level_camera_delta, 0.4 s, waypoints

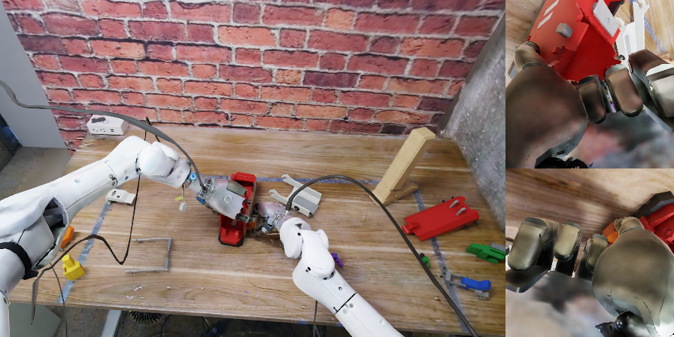R 1 858 549, -50 86 8, -21 -3 -98, 19, tips 2 -146 243, 2 -174 245, 12 -136 156, 36 -137 150, 50 -146 133. L -60 800 561, 9 87 48, 98 0 -18, 73, tips -49 131 231, -50 220 227, -16 150 130, 6 152 125, 21 163 111. Camera 880, 0 74 68, 100 0 0

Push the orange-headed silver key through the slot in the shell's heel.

R497501499500500500509t499503501i500499500r500500500 L502501499501501500457t500500500i500500500m500500500r500500500
